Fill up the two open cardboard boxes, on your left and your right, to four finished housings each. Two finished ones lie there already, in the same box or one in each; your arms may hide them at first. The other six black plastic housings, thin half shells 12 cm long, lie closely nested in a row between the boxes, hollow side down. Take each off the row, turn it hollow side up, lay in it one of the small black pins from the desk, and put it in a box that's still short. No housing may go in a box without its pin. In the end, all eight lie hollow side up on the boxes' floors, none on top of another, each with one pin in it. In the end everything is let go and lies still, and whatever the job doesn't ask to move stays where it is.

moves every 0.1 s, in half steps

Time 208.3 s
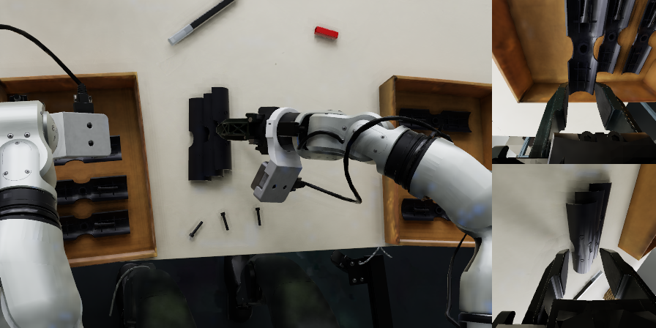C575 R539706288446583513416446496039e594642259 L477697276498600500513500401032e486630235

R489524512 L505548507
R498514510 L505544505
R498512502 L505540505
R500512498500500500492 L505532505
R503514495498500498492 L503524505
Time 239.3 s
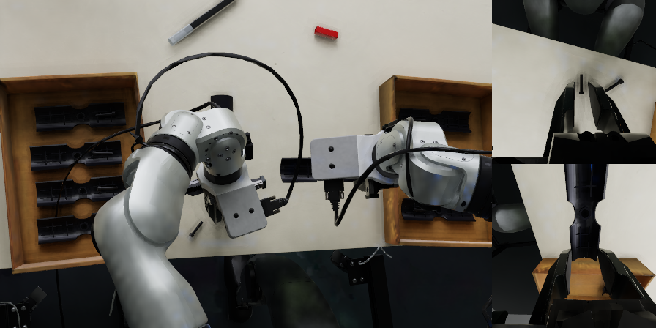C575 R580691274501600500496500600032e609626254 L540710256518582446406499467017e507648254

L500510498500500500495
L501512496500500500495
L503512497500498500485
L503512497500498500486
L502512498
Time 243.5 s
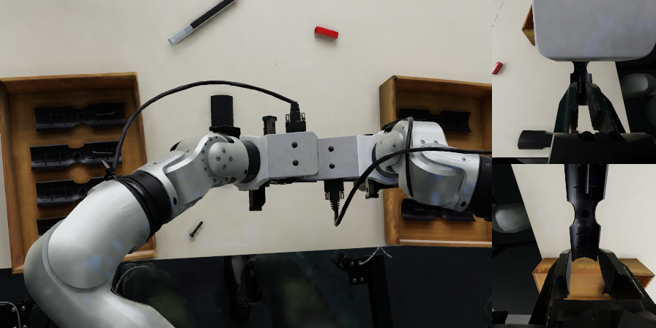C575 R580691274501600500496500600032e609626254 L561686274581559504506499400011e493636245

R510500500 L436482500517518514512
R520500500 L443498500531536527512
R549498499 L453518510546556541523
R573498502 L459528520555562549517
R604498500500500498490 L464536523557568556509
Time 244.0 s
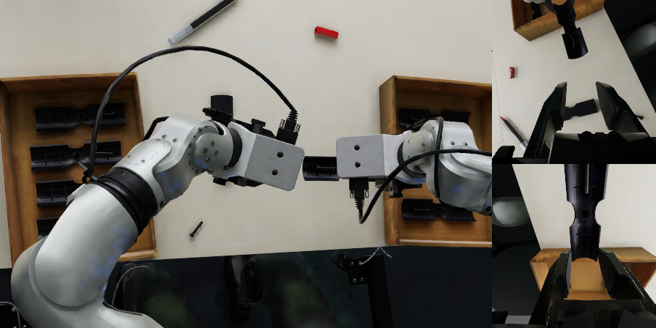C575 R590690274500600500499500600032e617625249 L550685275565576499471524408038e492632243

R621498498 L464534525557570559500
R638498497 L463536527554570563500
R640500496497496495490 L461536528549572564500e527502524
R644500499497498495490 L459536530544574563500e529506525
R644500499 L462530535542574560500
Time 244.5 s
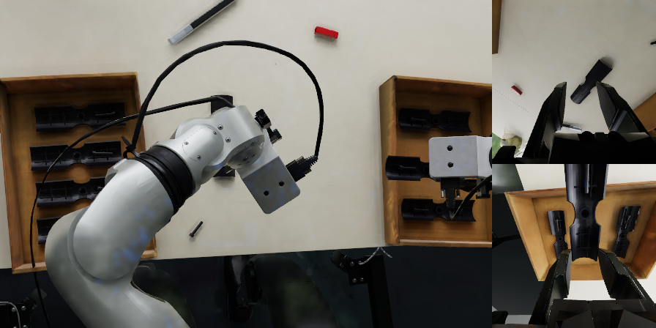C575 R620688274500600500502500600032e630624235 L544692280527596505417526451039e499631249

R609516497 L462528535536574559500
R572534497 L460530532532572558500
R533530497 L465540529522552542500
R516518500 L472546525514532528500
R506508499 L482538519507512514500
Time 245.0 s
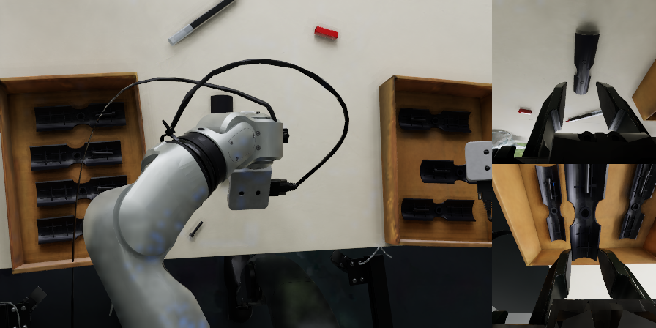C575 R631692274500600499500501600032e632627233 L540700284502599516400503494039e506632253

R505508497 L487528512505504507500
R503506497 L490514508
R503506495 L491508504
R503506495 L491506504
R503506495 L491506502
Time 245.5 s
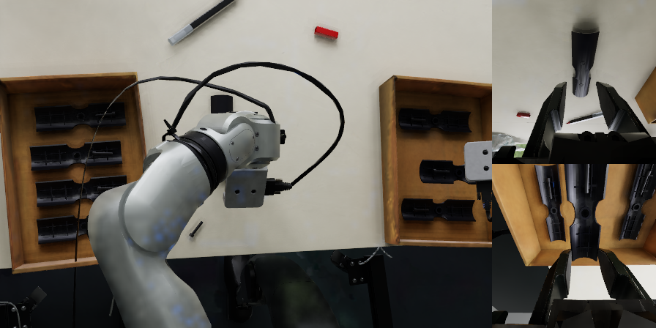C575 R631692274500600499500501600032e632627233 L539702285501598518400502495039e507634254

R503504497 L491504502
L493504503
L494504501
L496502501
hold
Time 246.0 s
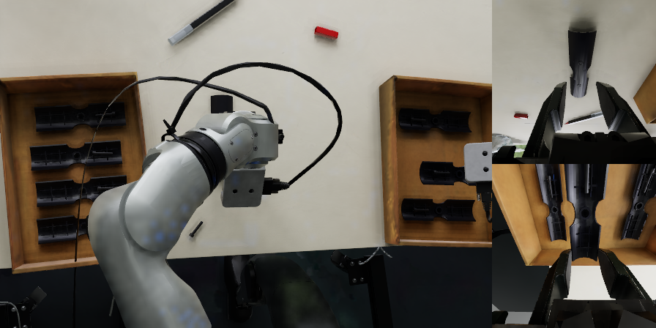C575 R632693274501600499500501600032e632627233 L538703285500598518400501495039e507634254

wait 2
R500520500 L501524504
R500538500 L500546508
R500548500 L500544510
R498546502 L497526512
R498544502 L498514508
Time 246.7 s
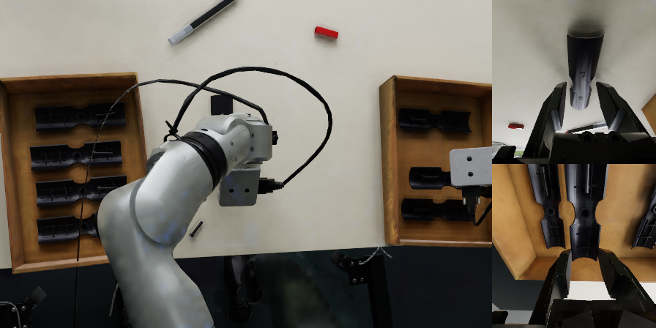C575 R632702273502600498499502600032e631630236 L538710286500598517400501495039e509638255

R497540503 L499510504
R499530504 L500508502500500502491
R502522502 L500508500500500502491
R502512502 L500508498500500500478
R500508502 L501506494498500500482
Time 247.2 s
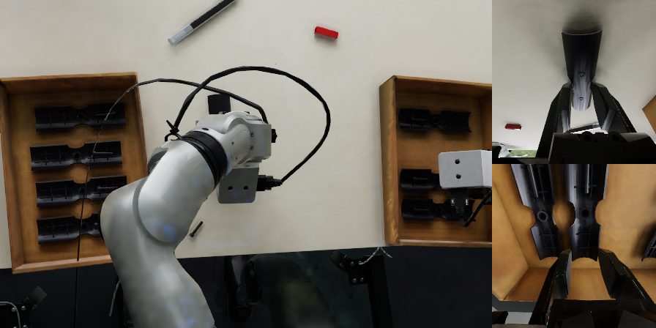C575 R632708273502600498499502600032e630633238 L538711287499598519400500494025e509639255

R500504502502504502514 L502506492498500500489
R500502500500504502508 L502506492498500500490
L502506492498500500490
L502506492
L499506494
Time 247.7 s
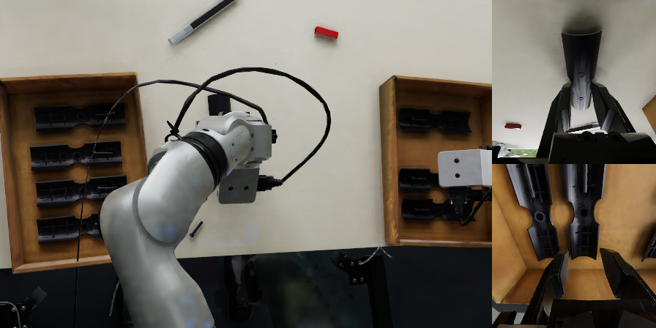C575 R632708274502600499499501600040e630633239 L538711287499598519400500494024e509639255

L499506494
L501506494
L501506494
L501506496
L501506494
L501506494
L501506494
L499506494
L501506494
L501506494
L501506494
L499506494
L501506494
L501506494
L501506496
R492464500502498509500 L501482494497500497490
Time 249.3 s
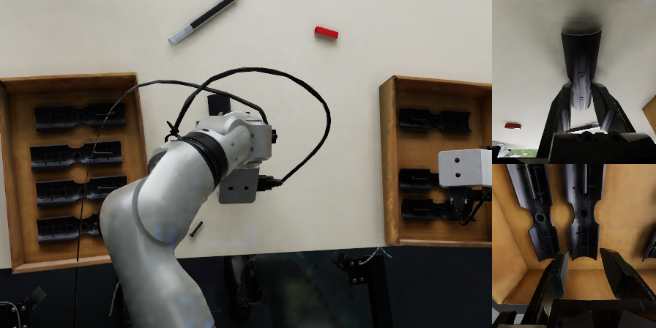C575 R632707274501600499500501600040e631633238 L538711287499598519400500494024e508639255

R485426501504494517500 L502458492
R457410501508488537500 L509436486498488473490
R428414503511480552500 L518422492503476449490
R392440507514478567500 L527420488498466424490
R366460516516476575500 L540418484493466408490
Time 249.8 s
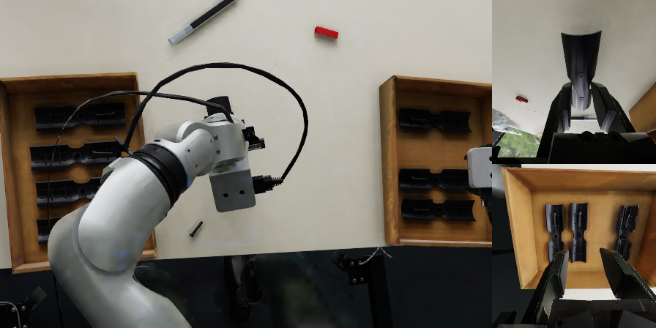C575 R620692274468595504494493600040e633629231 L538699284526595518407530478024e497634248

R352474521517476580504 L541420482481466402490
R351472527521478580500 L541418482473470400490
R350468529523480581505 L537416488462470402490
R353466527523482583500 L528414492455470406490
R355462528523482583500 L526414495446468410490e488538487
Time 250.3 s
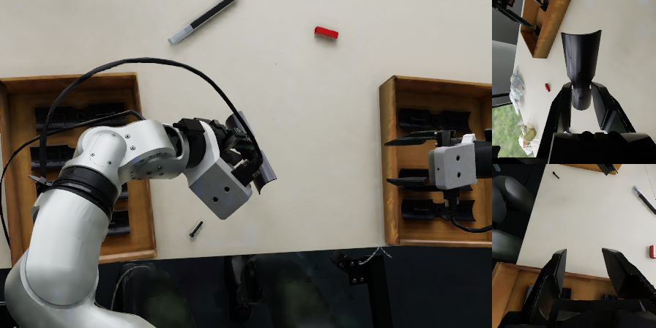C575 R588689277420560503486477596045e630638238 L543686278579561508454567442024e489638241

R361460529523484583500 L519416498441466413490e489538485
R364458532525484583500e444604543 L520418502443466422490
R368458531525486583500e416618537 L518422504448468429490
R391460529522492566505 L510446502462478451490
R414462530518498547505 L503462503474484468490
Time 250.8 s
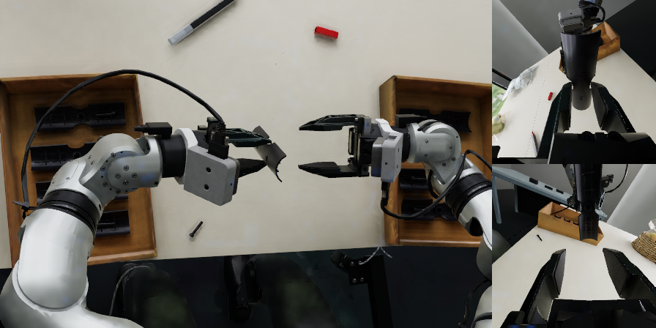C575 R557684280400508494491458590048e615660247 L546674277597521511500549413024e487644238

R453476520511502523500 L501476504489492483490
R475486511504502511500 L499486504495496493490
R495492505 L499492506
R493492503 L499492504
R494492501 L499490506
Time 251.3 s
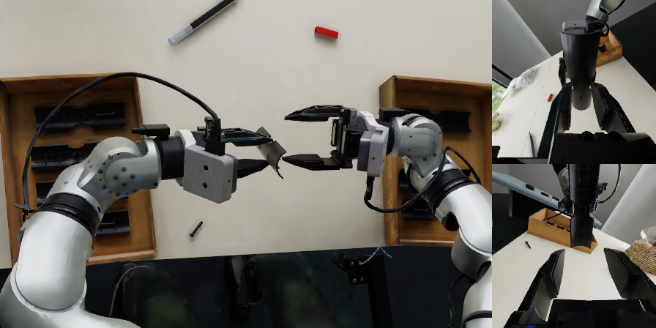C575 R553683282400502495495455589050e609663249 L547673277598517513504546411024e486644237

R494492501 L501490506
R494492501 L501492504
R496494501 L500494502
R496494501 L500494502
R496496499 L500496502
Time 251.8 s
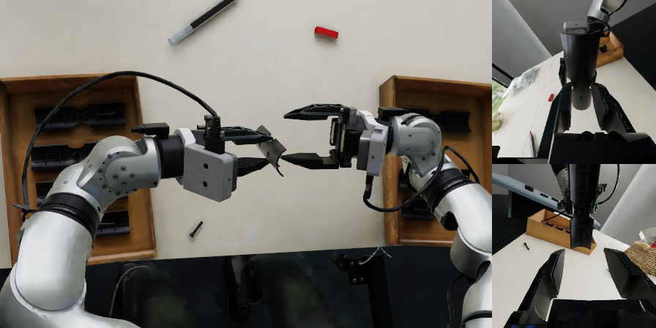C575 R553682282400501495495455589050e609663249 L546672277598517513504546411024e486644237

L502496502
hold
hold
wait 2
R477500495496504499495
R453498492490508500495
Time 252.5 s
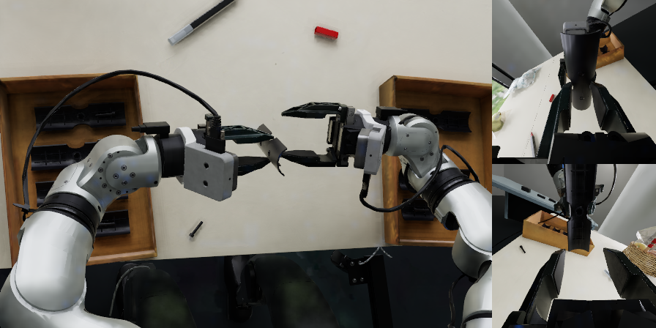C575 R550681283400499498499456590047e609662249 L547672277598516513504546412024e486644237

R455502488492504498500
R469506491494502499500
R486506499
R490502498
R495502497500498498478
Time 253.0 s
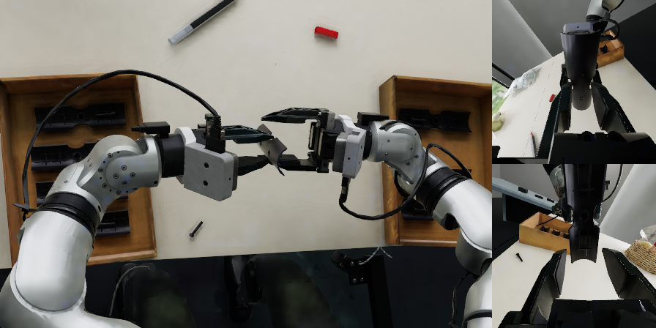C575 R545682282400500500500459591041e609661250 L547672277598517513504546412024e486644237

R498502498500498498478
R498500498500500500488
R498500500500500500492
R498500500500500500492
R500500500500500500492
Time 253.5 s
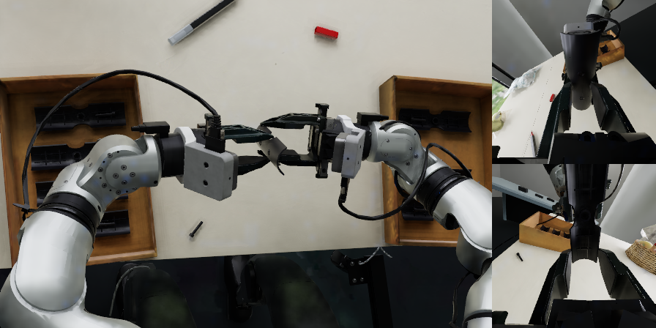C575 R545682282400501500499459591032e610660250 L546672277598517514505546412024e486644237

L500500498500500500514
L498500498500500500513
R523502497498502489490 L481504492503510505508
R546504494496504479490 L464508488506518511500
R558512486490508451490 L461522483515536524500
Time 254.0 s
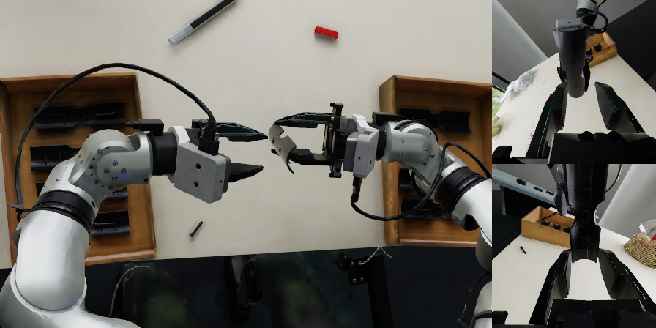C575 R551681282401510503498459591032e615655249 L544673275598521505494549413035e487644238

R555522475482512431490 L469536473521554535500
R555532465478514413490 L475544472527568543495
R556544457473518406490 L473546474529572545495
R562546460472520404490 L471548475531574548495
R570546462472522402490e493436494 L469548475532572550500
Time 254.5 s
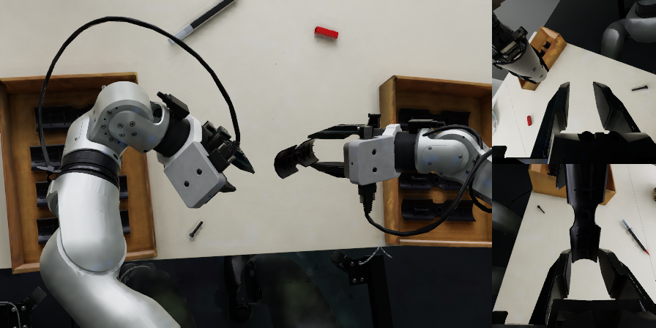C575 R563684278428569509487474596032e623630246 L540683268576553463436552444030e496647247

R577542466472526402490e471450510 L469550475532574550500
R579532468475526400490 L466556470527576553500
R569522474480524412490 L462562467525576555494
R571520477481524420490 L457560470525574555494
R557516484486520444490 L455560470529576555495
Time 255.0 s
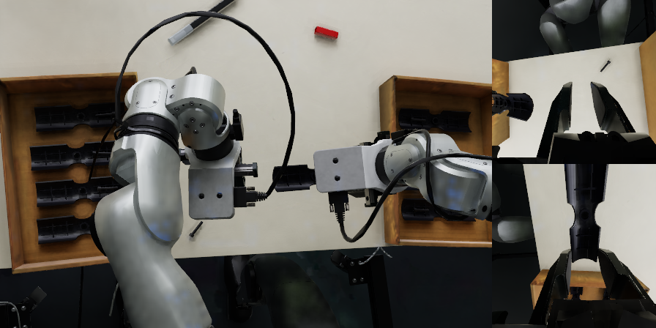C575 R576690272484599503490495599032e612621251 L537692262530580448405532496024e508643255

R541508492492516461490 L463554473531580556500
R523504497496512481490 L468554479529566545500
R512502501498508491490 L475552484523550534500
R505500503 L482540490514526519500
R503500505 L487526495508512510500
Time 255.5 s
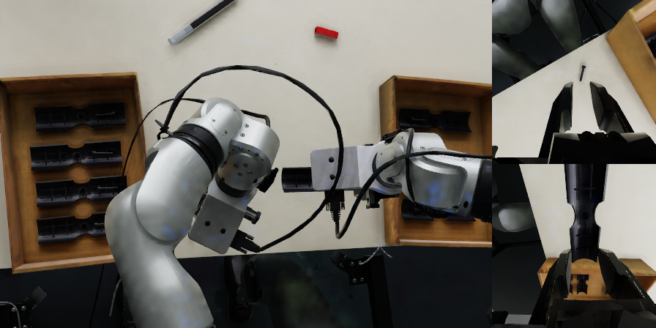C575 R580691271501600500495500600032e607620253 L531703256482590460409501542022e510644255

L492512498e504494501
L494506499e503490503
L489504502
L492504498
L494504501
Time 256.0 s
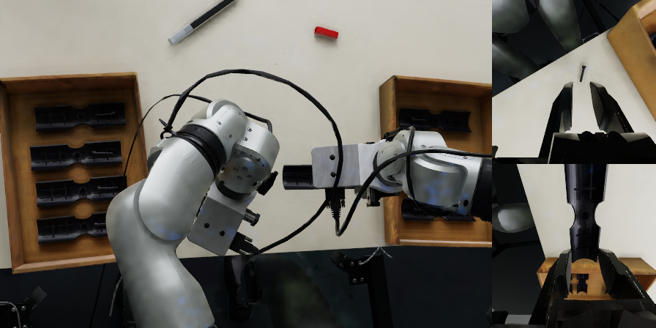C575 R581691271501600500497500600032e607620253 L531704256482590461409500542022e510643256

L494502501
L496502501
L496500501
hold
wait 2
L495518493500496500495
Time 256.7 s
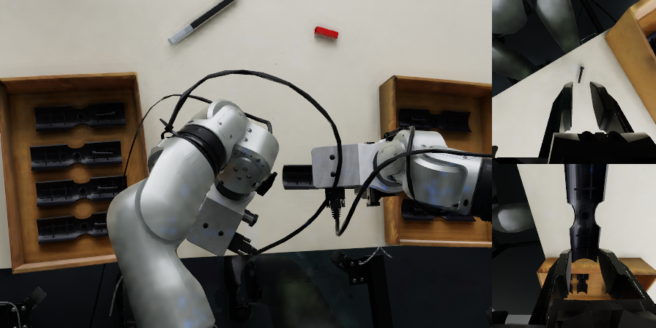C575 R581691271501600500497500600032e607620253 L530705256481590461410499543021e510644255

L491536486500494500495
L493536486
L498524491
L501514496
L501514496
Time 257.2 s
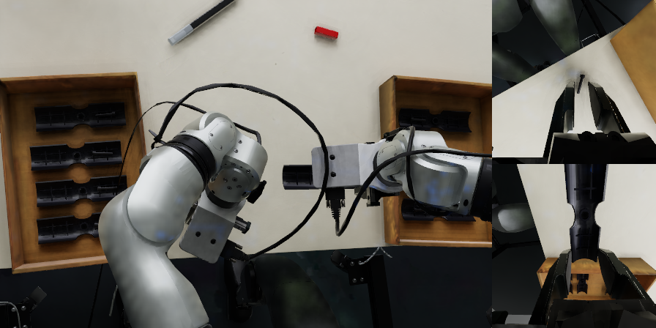C575 R581691271501600500497500600032e607620253 L529710254481590461409499541017e508647254

L500512498500500498495
L503514497500498500495
L503512495498496500485
L505512495498494500487
L508512492497494497500
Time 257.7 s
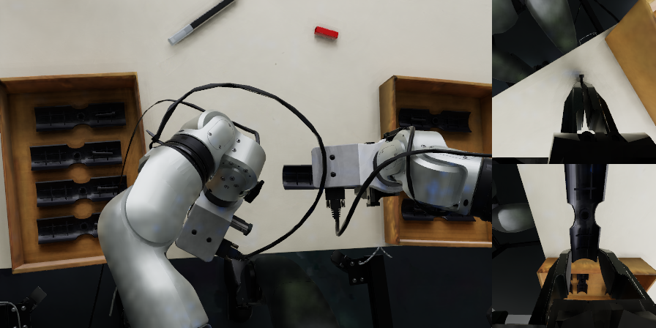C575 R581691271501600500497500600032e607620253 L528710254480590462410498543002e508648254

L508512490498494500500
L508512490
L508512492
L514488493495486497498
L517466496493476494498
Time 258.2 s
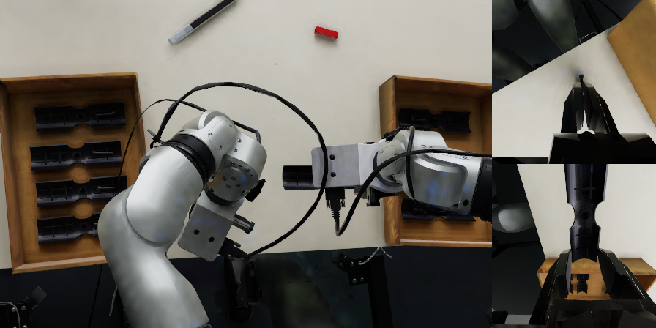C575 R581691271501600500497500600032e607620253 L529709255482591462408498539002e508647254

L527450500486456491498
L531448507480440487498
L540454515477420485498
L542458522475408482498
L545458526475404482498
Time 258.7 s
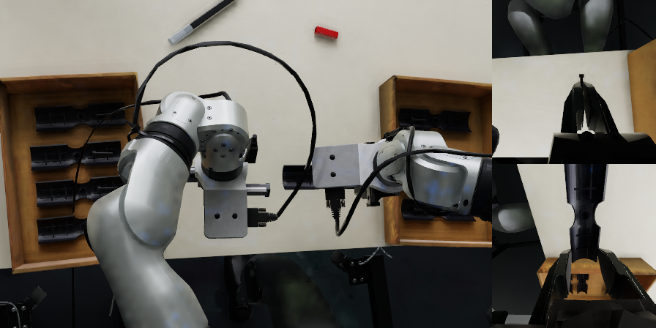C575 R581691271501600500497500600032e607620253 L535699258513585449401509489002e505640254

L549456529475404482498
L550454531475404482498
L550454531475404482498
L548456531475404482498
L548456531475406482498
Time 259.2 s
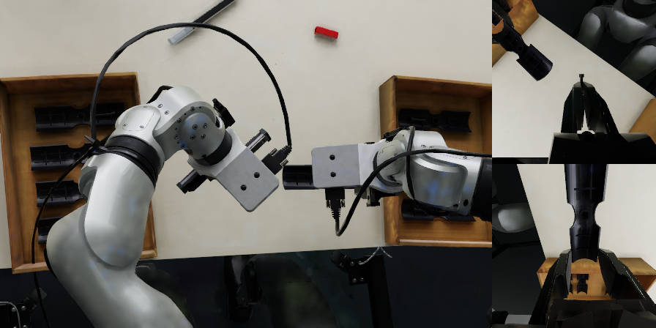C575 R581691271501600500497500600032e607620253 L545689265558573463435513425002e498635249

L549460527473406482498
L549464527473406482498
L550478517473412482498
L549490509475418484498e476500476
L534498501482446490498e485508486
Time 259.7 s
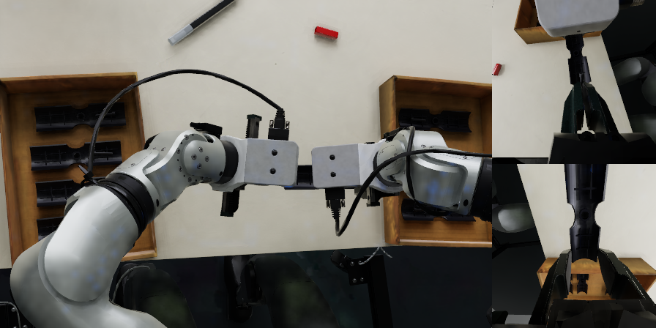C575 R581691271501600500497500600032e607620253 L554684271579561499497502400002e492630243

L521496498491470494498
L512494503497490497498
L506496499
L504496501
L504496499
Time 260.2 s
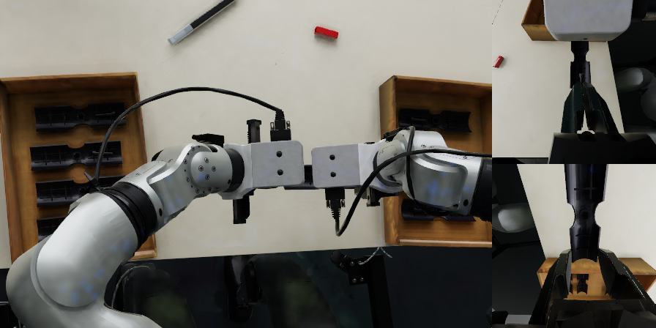C575 R581691271501600500497500600032e607620253 L556684271580560504506500400002e491631242

L506496499
L504498499
hold
hold
hold
L522508501
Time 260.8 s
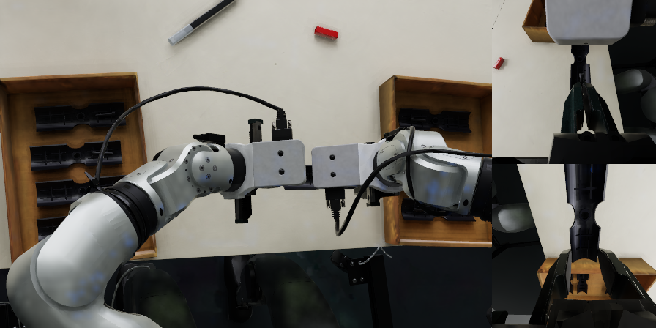C575 R581691271501600500497500600032e607620253 L556683271580560504506500400002e491631242

L543516501
L536518502
L515514507
L501508506
L501506504
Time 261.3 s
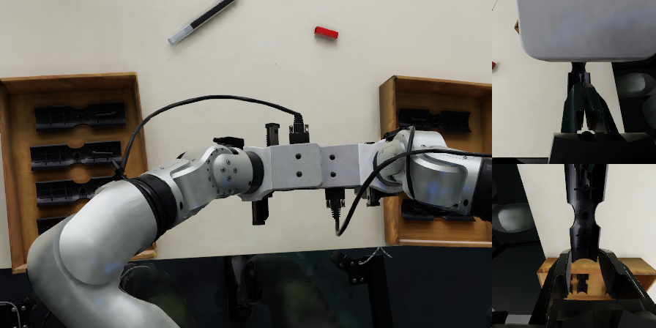C575 R581691271501600500497500600032e607620253 L562687270580560503505498400002e494633246

L499502504504502499514
L499500504504502501509
L477484501502502500505
L453470500
R510500502 L428468511509494496506
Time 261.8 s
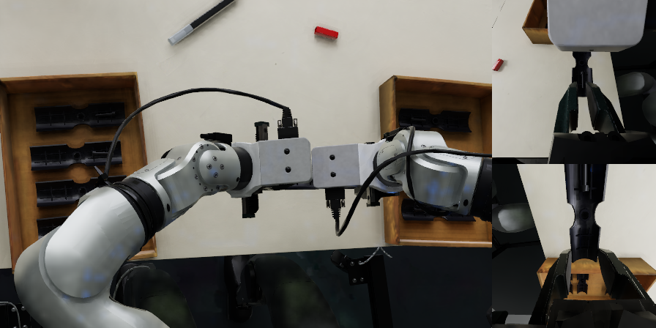C575 R581691271501600500497500600032e608620253 L557683272581559506507499400012e491632242

R520500504 L415478516514490491506
R548498515 L414490530520484484513
R569496521504500501490 L420494540525478479510
R601492532 L422494548529476478515
R619494536504498501490 L421490552532474476511
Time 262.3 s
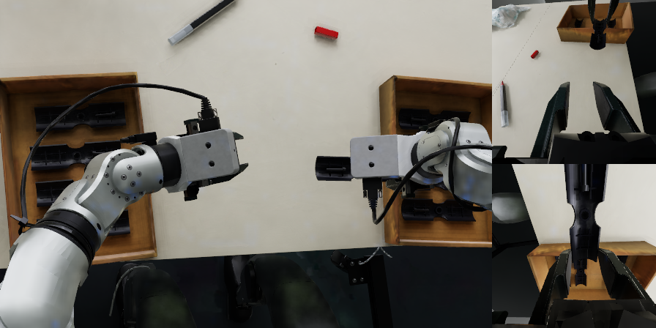C575 R595690275498600500500500600032e616620248 L539682279586544526524511404033e484635233

R634494542504498501490 L423490551529474478516
R638494542 L428486548527476479511
R641494541504496499490 L444482541524480483509
R642492541e528538484 L453486535519484486505
R608506532504498499490 L468488524514488491500
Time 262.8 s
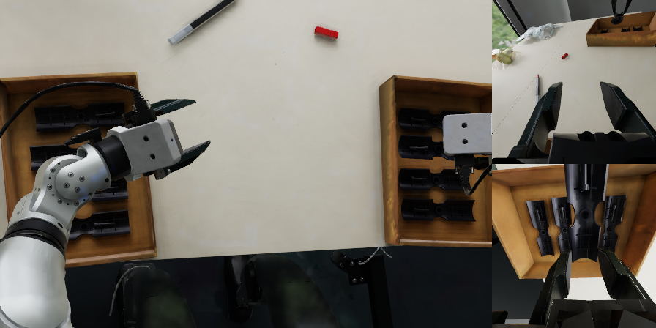C575 R622690282497600501501499600032e626624241 L527681286585529544539521410049e483641232

R570518528506498499490 L476492515510492494500e497516493
R528512521506498501490 L486494507505496497500e496510491
R512506513 L492494507
R502498509 L497494505
R501500504
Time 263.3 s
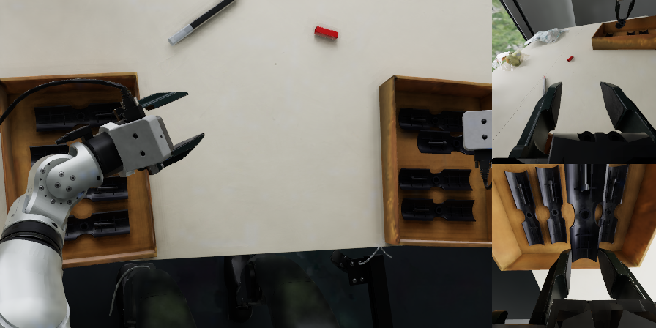C575 R631693285497600502500498600032e627629242 L524680288585524547543522412050e483643232

R501498504 L496502499
hold
hold
hold
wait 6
R500520500498500500490
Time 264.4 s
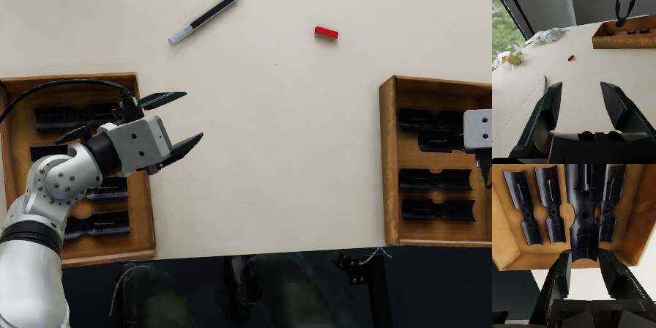C575 R631693285497600502500498600032e627629242 L524680288585524548543523413050e483643232

R502540498496502499490
R502550498494504501490
R504546501496504501490
R503542503
R506538501498504500490
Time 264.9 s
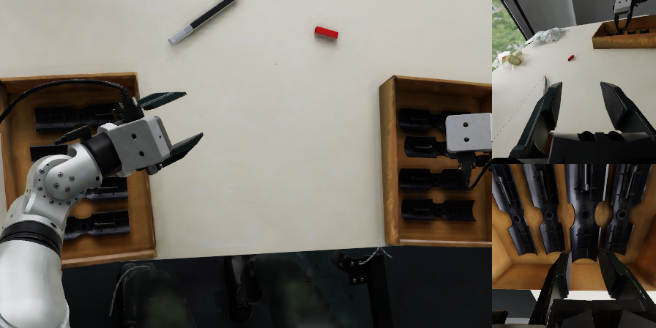C575 R631704284497600498500502600032e624635246 L524680288585524548543523413050e483643232

R504528501
R503520503
R504512501
R504510501
R504506499500500500514
